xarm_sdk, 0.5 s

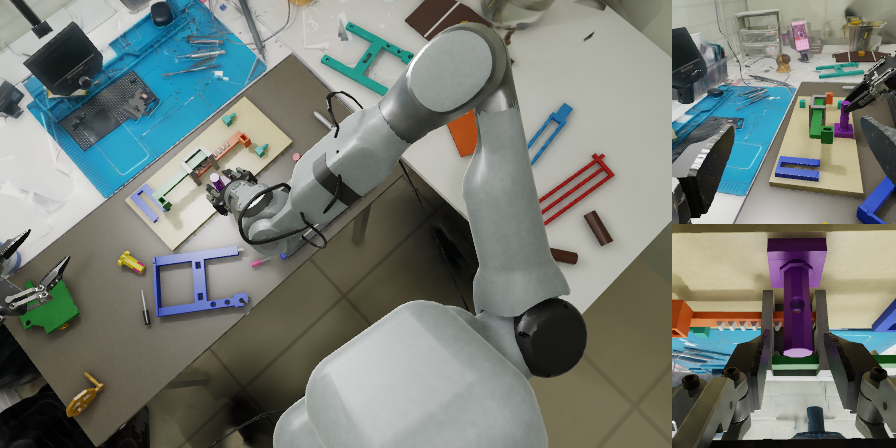R 529 34 84, 69 15 -70, -22 98 0, 38. L 526 328 213, 41 -90 -17, -91 -42 0, 79. Camera 98 34 1074, 22 -14 -96, -55 -84 0
right.set_servo_cartesian([528.9, 34.5, 83.9, 179.9, 45.4, -167.6])
right.set_gripper_position(324)
left.set_servo_cartesian([525.7, 327.6, 213.2, 179.3, -80.2, -64.8])
left.set_gripper_position(671)

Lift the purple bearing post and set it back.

right.set_servo_cartesian([528.7, 34.4, 84.1, 180.0, 45.4, -167.7])
right.set_gripper_position(0)
left.set_servo_cartesian([525.6, 327.6, 213.2, 179.3, -80.2, -64.8])
left.set_gripper_position(675)
